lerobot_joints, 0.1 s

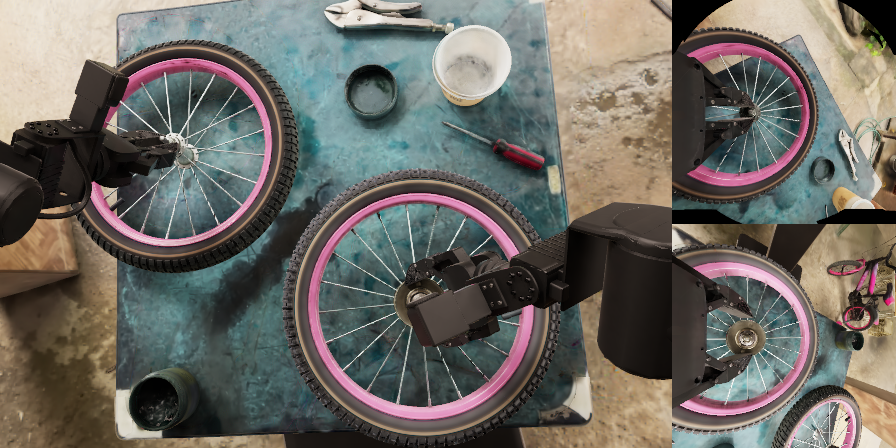R joints -69 -66 98 -131 -26 35 36, 289 -91 128, -7 48 -87, 98 22 4, 70. L joints -91 41 -115 -71 81 38 -13, 595 252 120, 34 -25 -91, -66 -75 -3, 23. Camera 294 -57 854, 17 9 -98, -17 -98 -12
{"right_j1.pos": -69.0, "right_j2.pos": -65.6, "right_j3.pos": 98.1, "right_j4.pos": -131.4, "right_j5.pos": -26.2, "right_j6.pos": 34.9, "right_j7.pos": 36.2, "right_grip.pos": 65, "left_j1.pos": -91.0, "left_j2.pos": 40.7, "left_j3.pos": -114.6, "left_j4.pos": -70.9, "left_j5.pos": 80.6, "left_j6.pos": 38.1, "left_j7.pos": -13.0, "left_grip.pos": 21}

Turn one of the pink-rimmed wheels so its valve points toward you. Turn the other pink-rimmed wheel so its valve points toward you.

{"right_j1.pos": -64.7, "right_j2.pos": -67.3, "right_j3.pos": 93.0, "right_j4.pos": -133.9, "right_j5.pos": -34.4, "right_j6.pos": 40.3, "right_j7.pos": 28.6, "right_grip.pos": 27, "left_j1.pos": -90.0, "left_j2.pos": 40.4, "left_j3.pos": -111.8, "left_j4.pos": -70.6, "left_j5.pos": 87.1, "left_j6.pos": 40.6, "left_j7.pos": -6.5, "left_grip.pos": 0}
